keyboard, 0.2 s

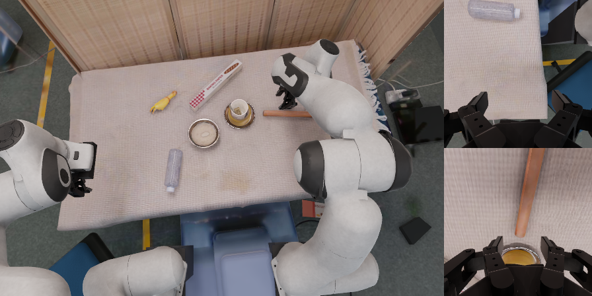R 223 1015 552, -28 96 -3, 12 0 -99, 52. L -409 806 193, 1 100 0, 4 0 -100, 85. Camera 1138, -2 95 32, 100 2 0

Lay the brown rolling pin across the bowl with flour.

R> d30 f21 s2 e4 l7 x1
